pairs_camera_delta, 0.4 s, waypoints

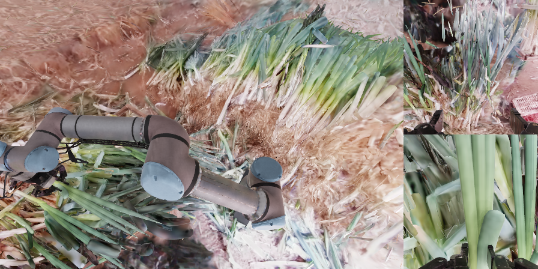R -563 209 854, 9 52 85, -47 78 -42, 27. L -553 507 253, -44 30 85, -52 68 -51, 88. Camera 1361, 0 -60 -80

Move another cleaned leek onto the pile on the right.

R: position x=+76 y=-112 z=+51 rotation rx=-1.8 ry=-5.4 rz=-6.2 grip=-26
